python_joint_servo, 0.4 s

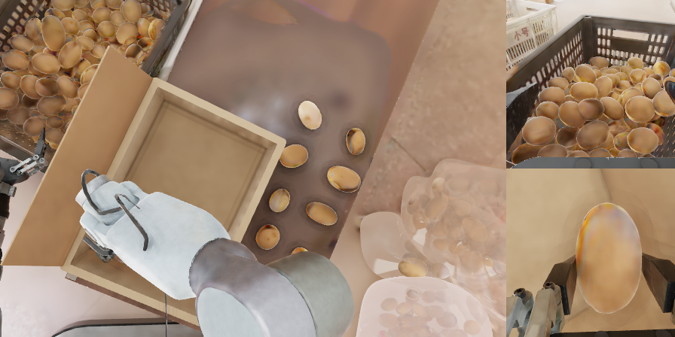R joints -125 -86 66 103 -28 40 -2, 287 17 51, -31 16 -94, -64 69 33, 54. L joints 77 -78 -31 -114 -11 24 6, 543 207 103, 95 -16 -27, -16 -99 0, 101. Camera 437 -155 1000, 2 -12 -99, 0 -99 12
right.servo_j([-2.189, -1.498, 1.145, 1.797, -0.496, 0.692, -0.036])
right.gripper.move(0.054)
left.servo_j([1.349, -1.353, -0.545, -1.998, -0.184, 0.423, 0.098])
left.gripper.move(0.101)

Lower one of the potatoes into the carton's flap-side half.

right.servo_j([-2.254, -1.470, 1.182, 1.772, -0.516, 0.700, -0.091])
right.gripper.move(0.041)
